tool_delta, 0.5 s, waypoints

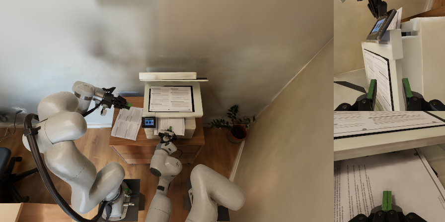R 33 1132 476, 25 34 91, 97 -2 -26, 0. L -241 1021 586, 89 41 -17, -41 91 6, 41. Camera 1348, 1 88 48, 100 -1 0

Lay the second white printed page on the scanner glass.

R511505483501492501500 L592530519516488497499
